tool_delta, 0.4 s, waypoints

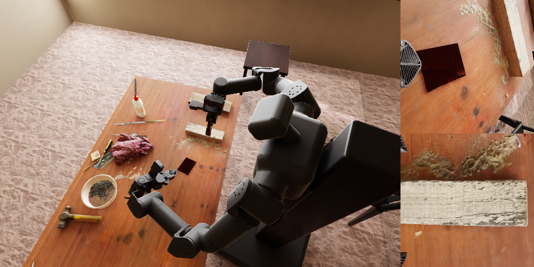R 57 1099 748, -3 100 -1, 31 2 95, 108. L -143 1120 482, 57 62 55, 69 1 -72, 0. Camera 1167, -1 84 55, 100 1 0

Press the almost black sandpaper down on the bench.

R504500507498497500500 L497491515495499503500
